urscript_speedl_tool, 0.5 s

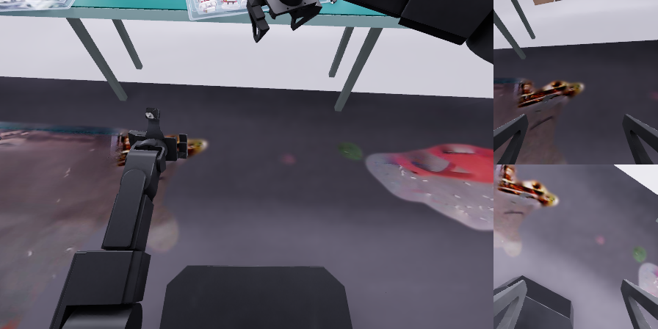R 65 279 525, -17 93 32, 88 0 48, 99. L -243 511 398, -7 53 85, 99 13 1, 99. Base. Camera 372, -1 86 51, 100 1 0

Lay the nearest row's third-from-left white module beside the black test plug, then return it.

speedl(in_tool([0.000, 0.000, 0.000, 0.00, 0.00, 0.00]), a=5) # right
rq_move(2) # right
speedl(in_tool([0.000, 0.000, 0.000, 0.00, 0.00, 0.00]), a=5) # left
rq_move(2) # left
set_base([0.049, 0.009, 0.000])
